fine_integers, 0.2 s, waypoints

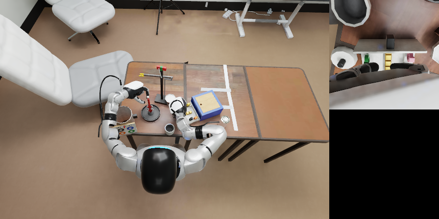R 350 -98 94, 14 -20 -97, 91 40 5, 19, tips -19 119 167, -20 149 172, -20 111 95, -39 113 88, -57 125 83. L 401 111 149, -21 -50 -84, 90 -44 3, 24, tips 5 117 169, 5 153 172, 13 112 98, 34 115 95, 53 125 92. Camera -173 -20 1067, 49 1 -87, 4 -100 0
34954,-9808,9405,15986,24316,-1350,1920,-1922,11905,16740,-2032,14909,17170,-1985,11129,9453,-3946,11348,8843,-5738,12493,8342,40138,11071,14913,23321,14390,-6591,2402,517,11668,16912,507,15296,17154,1341,11225,9763,3368,11455,9475,5299,12456,9203

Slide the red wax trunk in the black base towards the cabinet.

35003,-14886,9720,15826,24635,-273,2685,-1919,11939,16724,-2029,14862,17149,-1985,11129,9453,-3945,11349,8842,-5736,12496,8334,39967,10621,15157,23435,14127,-6722,2963,515,11802,16852,500,15158,17099,1341,11225,9762,3368,11456,9472,5299,12456,9202
